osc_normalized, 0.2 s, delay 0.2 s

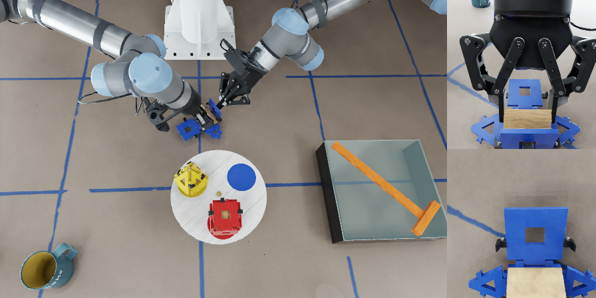R 390 12 65, -20 37 -90, -88 -48 0, 58. L 365 59 74, 35 -61 -71, -87 -49 0, 0. Camera 846 8 819, -41 7 -91, 5 100 5

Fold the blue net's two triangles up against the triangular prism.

[0.000, 0.000, 0.000, 0.000, 0.000, 0.000, 0.59, 0.005, -0.010, -0.127, -0.005, 0.000, 0.004, -0.60]
